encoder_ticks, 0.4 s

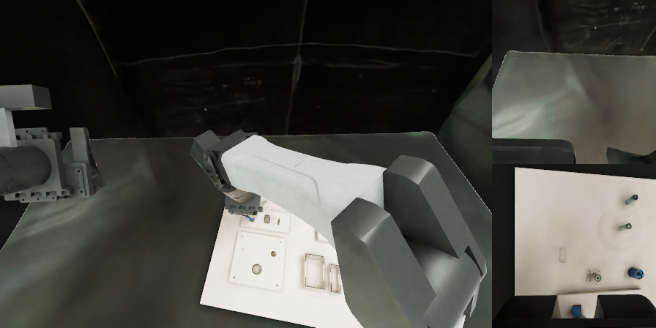R joints 35 119 92 -56 22 46, 341 -50 34, 32 -24 -92, -24 -96 17, 7. L joints -1 73 72 -43 -1 1, 334 249 215, 73 1 -69, -1 -100 -2, 74. Camera 86 -31 546, 63 -3 -78, -7 -100 -2
2451,3400,3095,1413,2298,2572,7,2041,2874,2869,1560,2037,2057,74

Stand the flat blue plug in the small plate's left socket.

2440,3305,2946,1570,2266,2563,0,2041,2874,2869,1560,2037,2057,74
